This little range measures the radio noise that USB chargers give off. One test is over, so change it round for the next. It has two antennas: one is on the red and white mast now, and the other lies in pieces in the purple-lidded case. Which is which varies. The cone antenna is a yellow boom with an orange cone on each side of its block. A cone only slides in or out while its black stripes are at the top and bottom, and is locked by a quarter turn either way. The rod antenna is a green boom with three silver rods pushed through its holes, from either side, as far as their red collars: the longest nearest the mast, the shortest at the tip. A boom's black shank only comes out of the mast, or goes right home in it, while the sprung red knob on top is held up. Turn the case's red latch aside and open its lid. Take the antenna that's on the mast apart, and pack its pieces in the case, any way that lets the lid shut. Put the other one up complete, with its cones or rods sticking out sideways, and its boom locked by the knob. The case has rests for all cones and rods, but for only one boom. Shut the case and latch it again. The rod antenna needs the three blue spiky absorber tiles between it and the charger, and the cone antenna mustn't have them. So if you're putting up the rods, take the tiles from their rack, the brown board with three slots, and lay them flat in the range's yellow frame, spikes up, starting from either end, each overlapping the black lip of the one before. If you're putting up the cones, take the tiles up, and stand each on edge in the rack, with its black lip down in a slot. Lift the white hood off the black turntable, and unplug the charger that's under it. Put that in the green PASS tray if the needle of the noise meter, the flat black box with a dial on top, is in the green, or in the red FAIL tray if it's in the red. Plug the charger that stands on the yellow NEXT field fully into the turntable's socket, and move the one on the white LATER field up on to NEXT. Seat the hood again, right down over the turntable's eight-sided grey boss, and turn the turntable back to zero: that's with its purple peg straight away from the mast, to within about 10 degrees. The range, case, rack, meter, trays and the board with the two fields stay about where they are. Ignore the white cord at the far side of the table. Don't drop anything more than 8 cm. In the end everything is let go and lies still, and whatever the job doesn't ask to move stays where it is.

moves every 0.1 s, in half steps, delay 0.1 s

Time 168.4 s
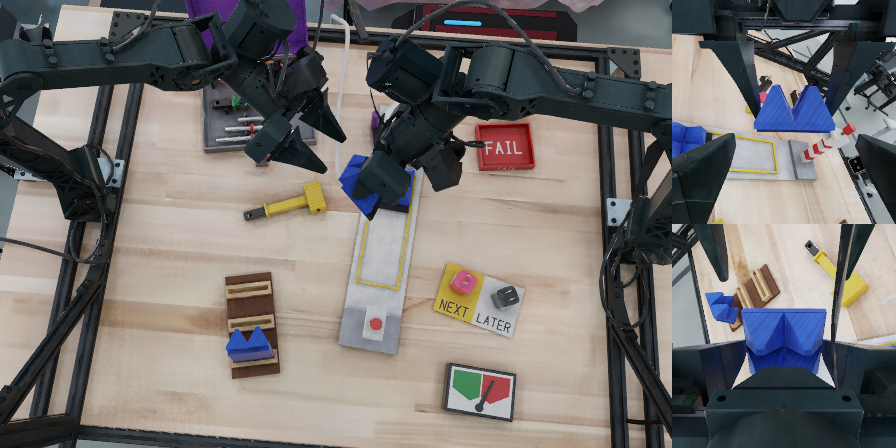C574 R511689316446578469534554577064 L502684328574537444469445422079

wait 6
L505500496
L510502492
L512506491500502500500
L512506491
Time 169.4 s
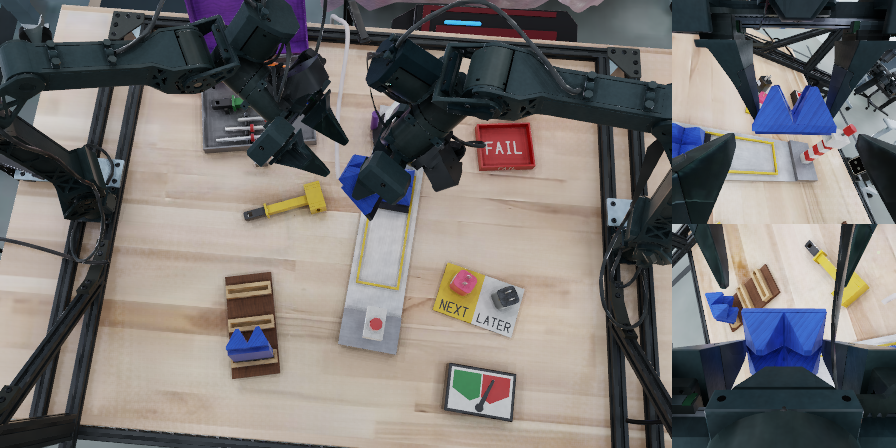C574 R511689316446578469534554577064 L503684327574537444469445422079

L511506493
L510502492
L509502493502500501500
L509502493
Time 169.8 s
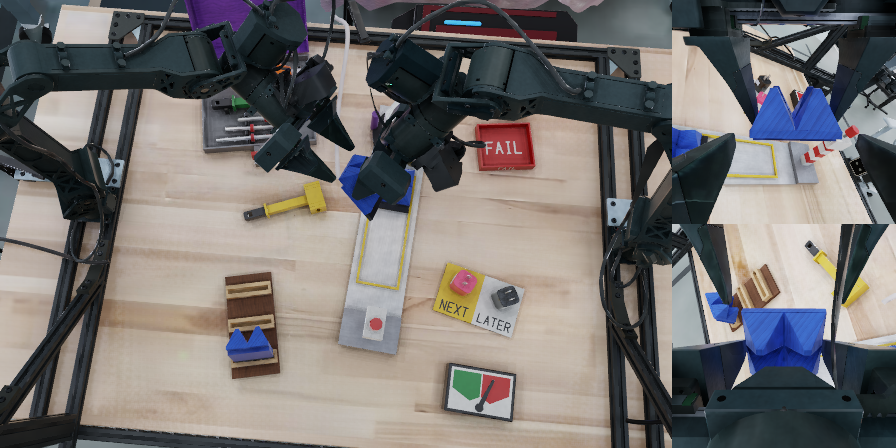C574 R511689316445578469534554577064 L506686325574538444469445423079

L508504495
L508504495
L508502495
L508502495502502501500
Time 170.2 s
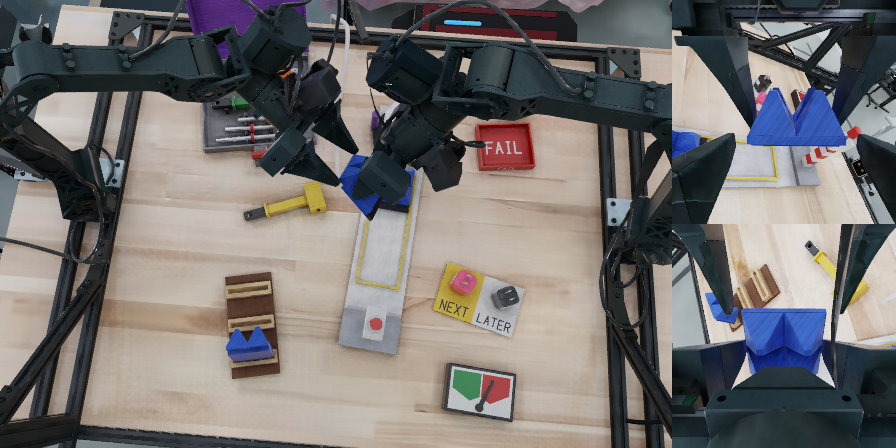C574 R511689316445578469534554577064 L507687324573538444469445422079

L508502495
L508502495
L509504493
L509504493
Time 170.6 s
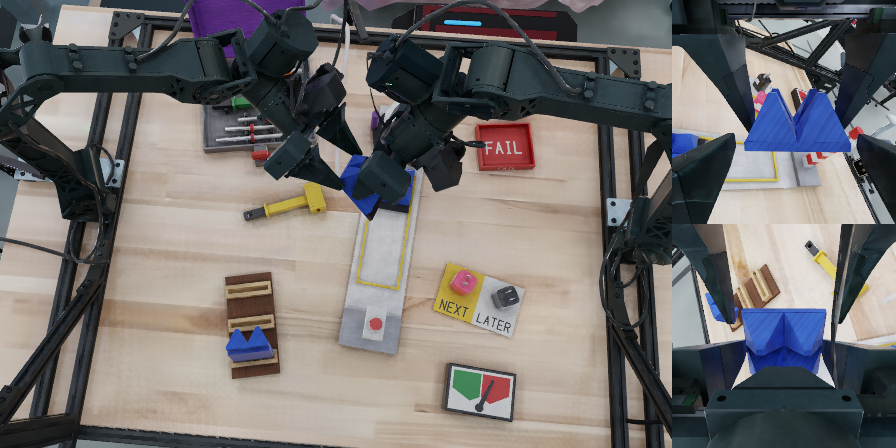C574 R511689316445578469534554577064 L508687323573539443468446422079

L506502494
L504500498500500500491
L501500498500500500491
L500500500500500500482
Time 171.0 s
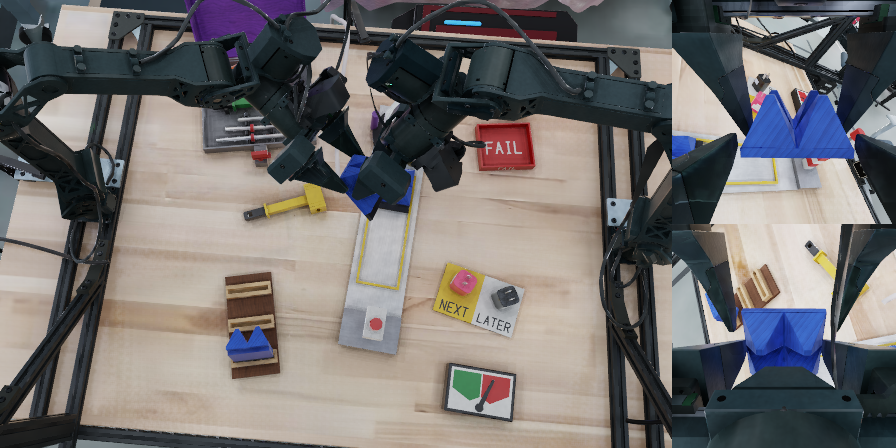C574 R511689316445578469534554577064 L509688322573539443468446422077

L499500502500500500482
L499500502500500500482
L500500500500500500482
L500500500500500500491
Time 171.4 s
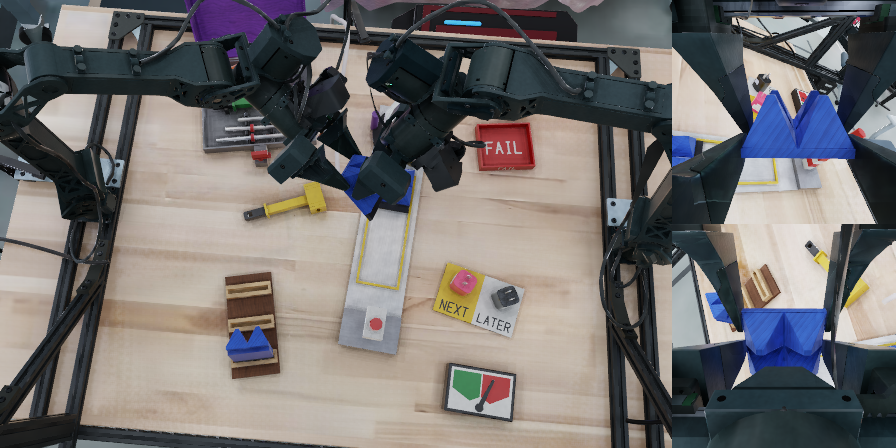C574 R511689316445578469534554577064 L509688322573539443468446422064

L500500500499500502491
L500500500499500502491
hold
hold
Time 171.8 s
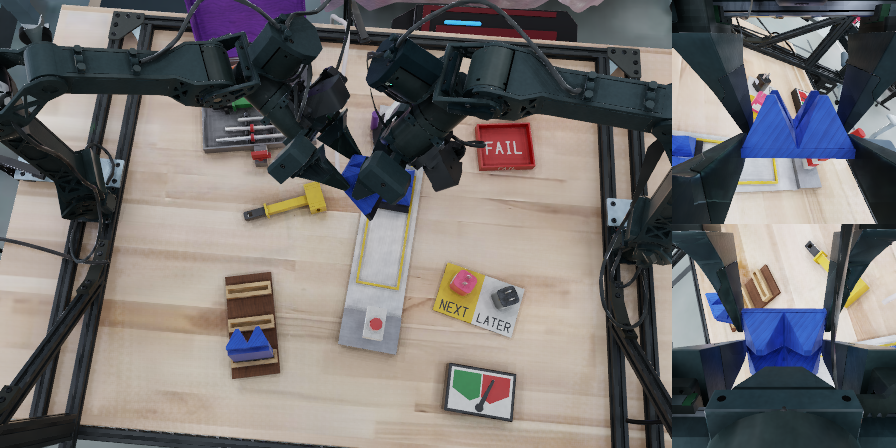C574 R511689316445578469534554577063 L509688322572539443469446422064

hold
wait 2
R500502500500500500517
R500500500500500500517
R523470512500500500513
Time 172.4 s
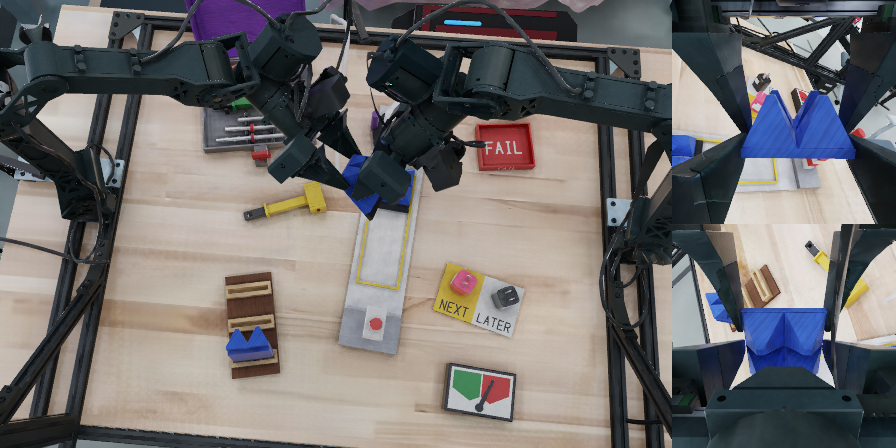C574 R511689316445578469534554577072 L509688322572539443469445422064

R546436528
R536450522
R513482506
hold
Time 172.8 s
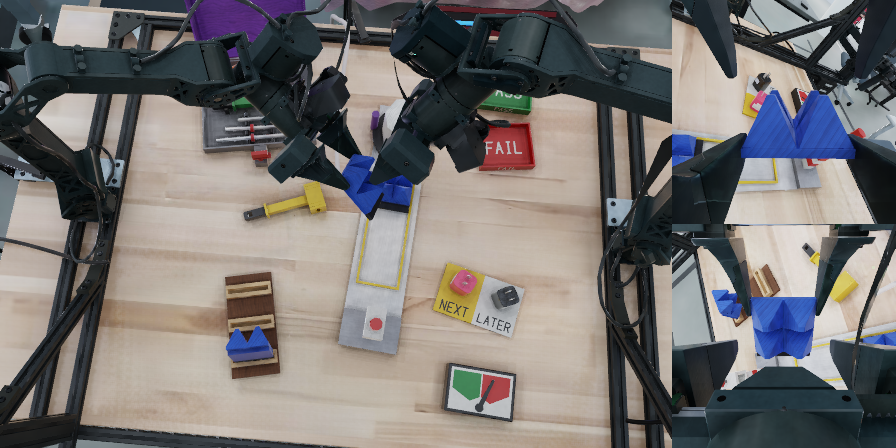C574 R517681320445578470534554577079 L509688322572539443469445422064

hold
hold
L499502497
L499506490495498509490
L496512479490494520490
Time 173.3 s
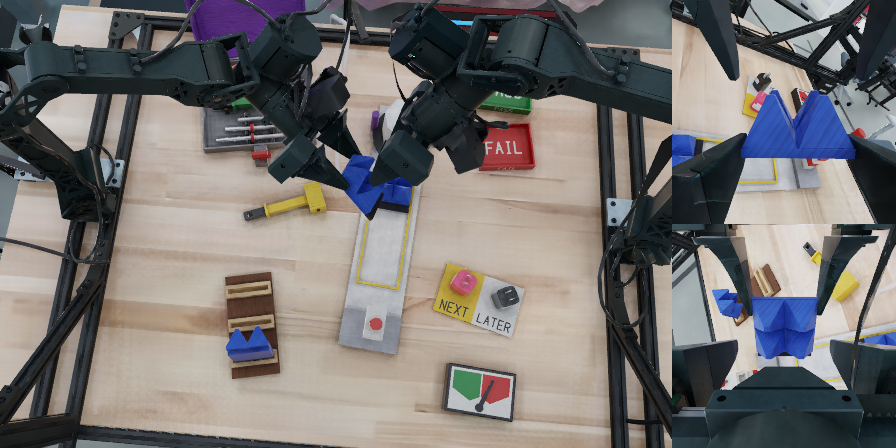C574 R516681320445578469533554577079 L509688322572540443469445422064

L493516470484490530490
L490522462482488538490
L486522457479486543490
L481526451478482548490
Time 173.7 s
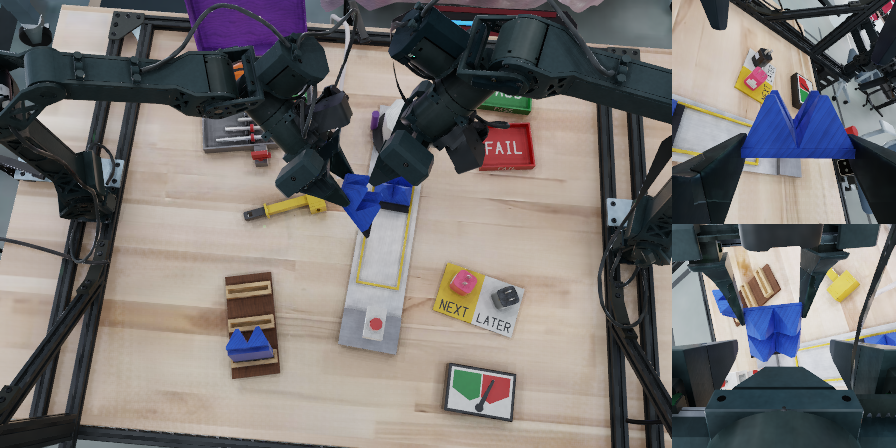C574 R516681320445578469534554577079 L507691316566549444488432427064

L475530448480478553490
L469530446483476555490
L463530452486476555490
L460528455489474554490
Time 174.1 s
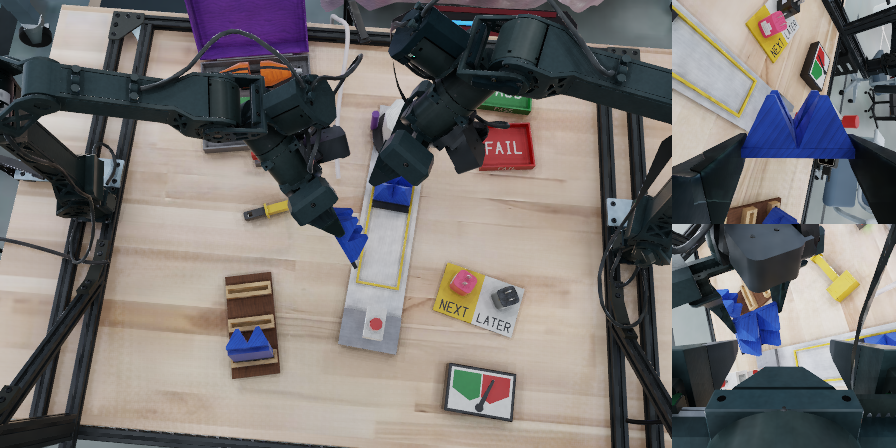C574 R516681320445578469534554577079 L501697305553565446526426437064

L458526458492474551490
L457524463495474546490
L458520470499476541490
L462516475501478533490
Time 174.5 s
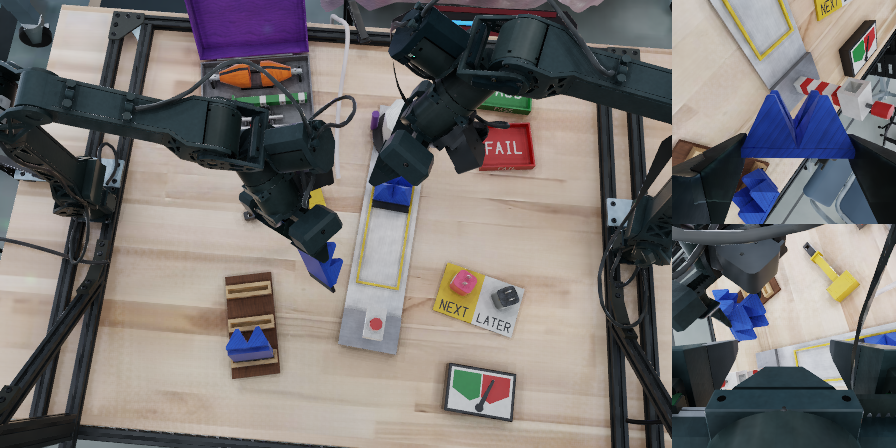C574 R516681320445578469534554577079 L492702297538579451560439448064

L467512480502482527490
L475510487502486520490
L485502493503492511490
L495502497501496505490
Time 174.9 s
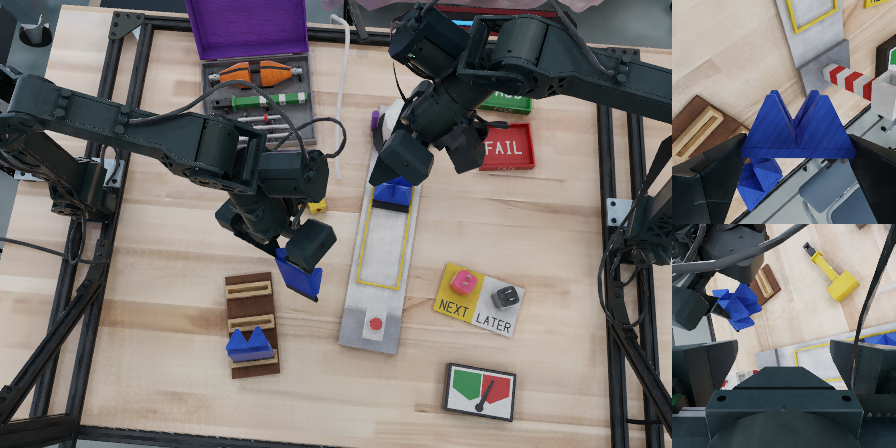C574 R516681320445578469534554577079 L486704293529585457575452454064

hold
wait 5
L498502499
L494506494502496508490
L491512488502490515490
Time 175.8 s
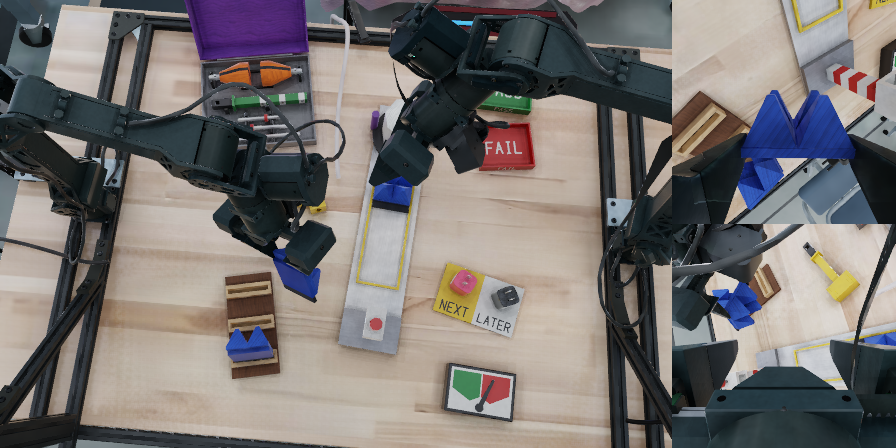C574 R516681320445578469534554577079 L486704293528586458576453455064

L488516481505484522490
L484520476508478526490
L479524473511474528490
L475524471515472530490
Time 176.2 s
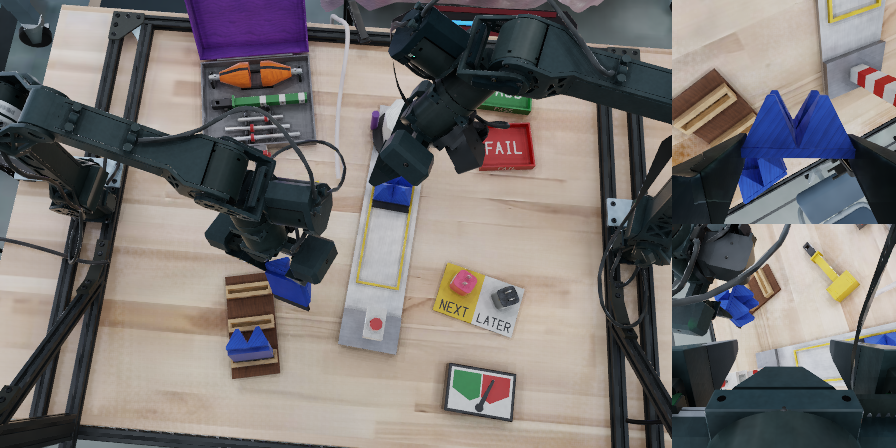C574 R516681320445578469534554577079 L483707289518592465587468463064

L471524471517470529490
L468524471521466527490
L469524474525466524490
L471520475526468518490
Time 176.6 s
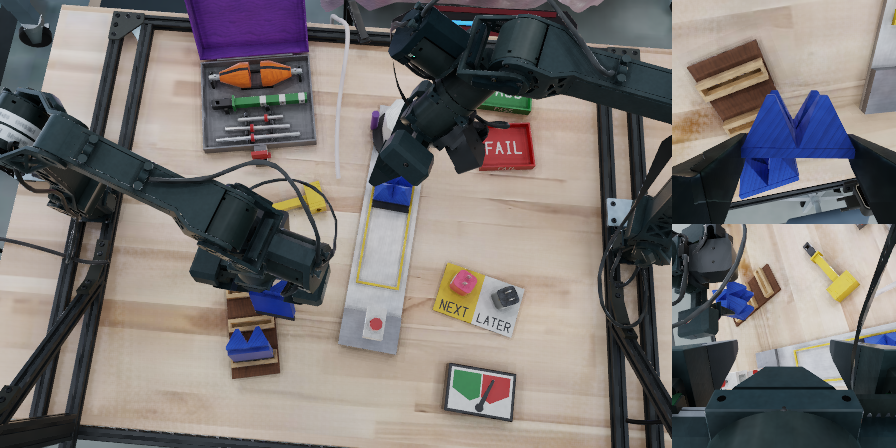C574 R516681320445578469534554577079 L477711283507597479597488478064

L467516478527470517490
L470514480528470512490
L473510483526472507490
L478508487522478502490
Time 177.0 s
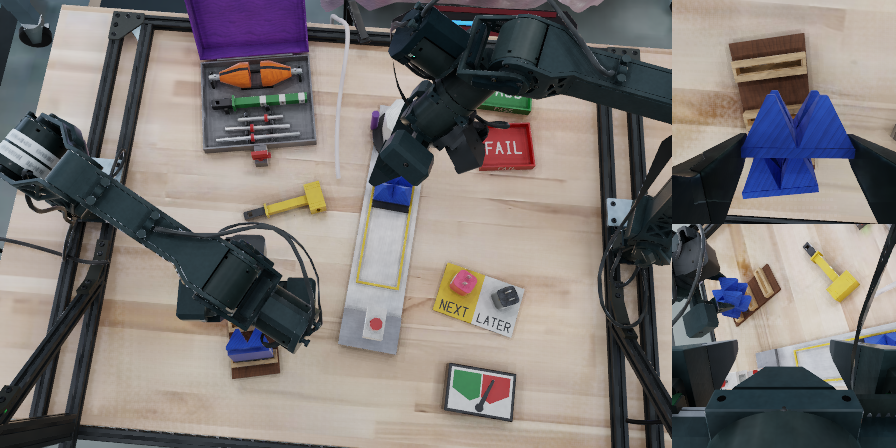C574 R516681320445578469534554577079 L471715278497600502600503500064

L483506490518482501490
L485504493513488501490
L493502496510492499490
hold
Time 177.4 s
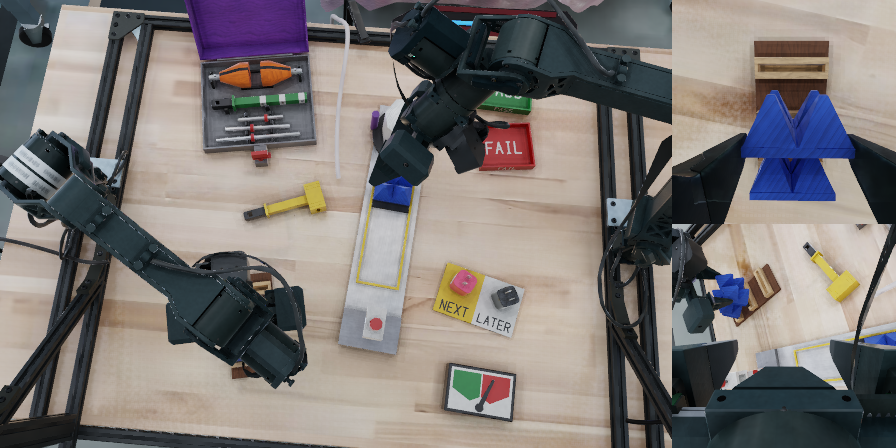C574 R516681320445578469534554577079 L467716275496599513599502512064

hold
hold
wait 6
L499504502497502501490
L498506503
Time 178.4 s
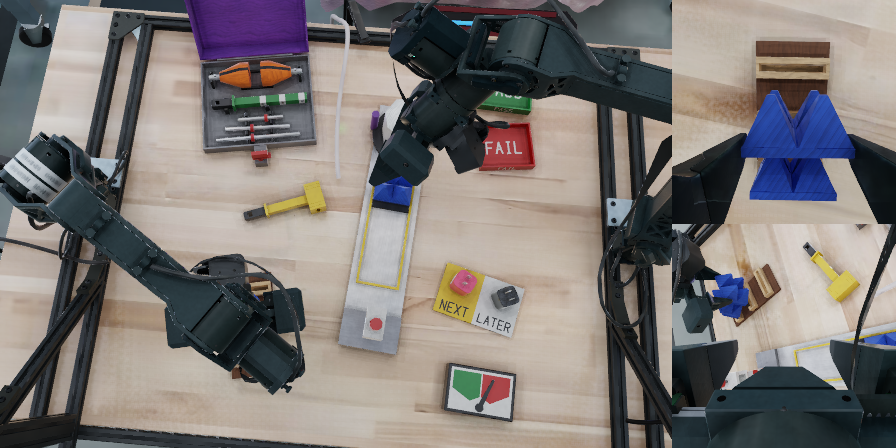C574 R516681320445578469534554577079 L467716275496599515599502513064

L501508503
L502508501
L500506500
L500506500
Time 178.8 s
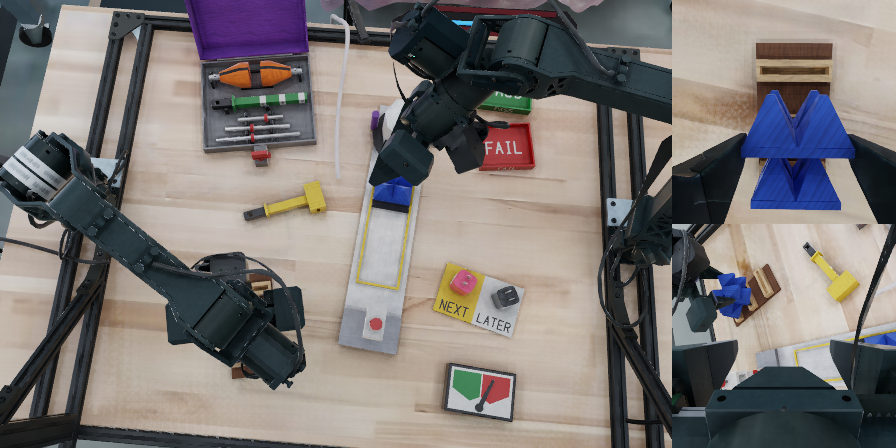C574 R516681320445578469534554577079 L467718276496599514599503512064

L500504500
L500506500
L500508500
L500500500
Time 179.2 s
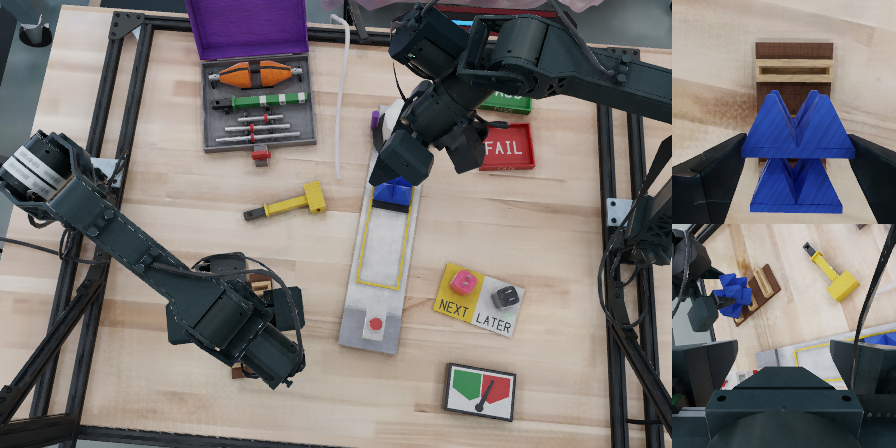C574 R516681320445578469534554577079 L467718276496599514599502512064

L500500500
hold
hold
hold
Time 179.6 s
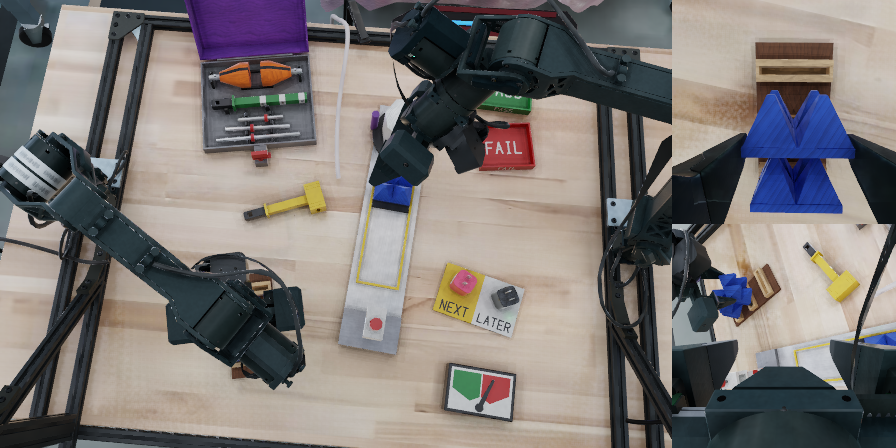C574 R516681320445578469534554577079 L467718276496599514599502512064

hold
L500500500497502501490
L500502500
L500506500
L500510500
L500500500
L500500500
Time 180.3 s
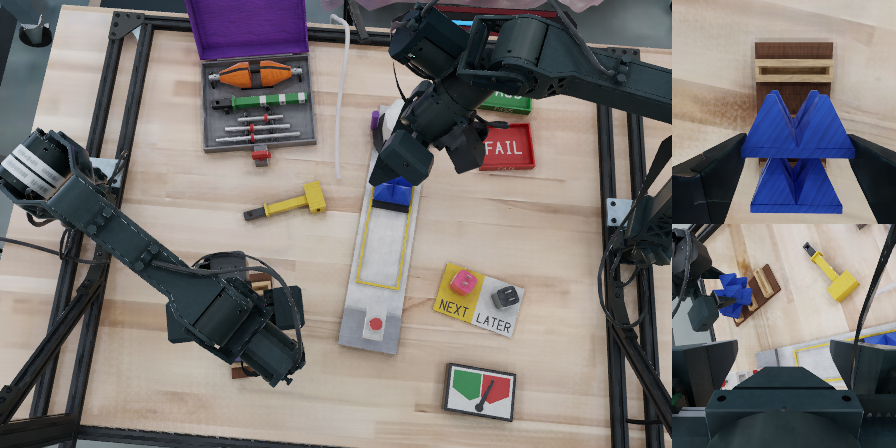C574 R516681320445578469534554577079 L467718276496599513599502511064

L500500500
hold
L499498502
hold
L499498497
L501498494
L500500496
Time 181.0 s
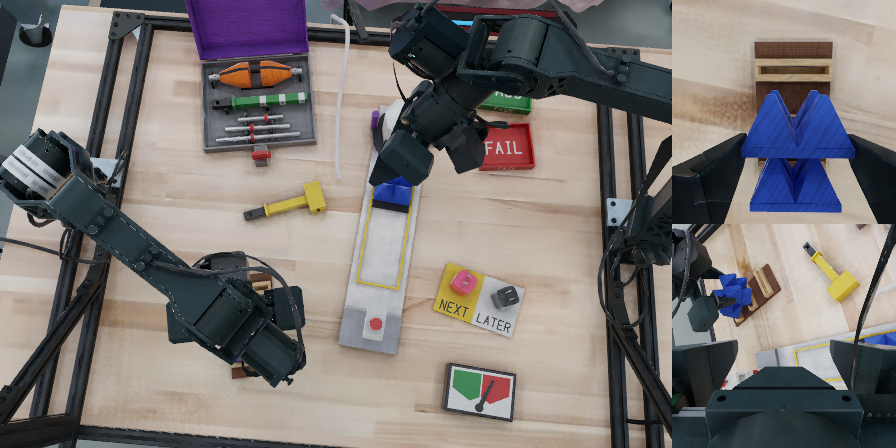C574 R516681320445578469534554577079 L467718276496599513599502511064

L501504498
L500504500
L500504500
L500506500
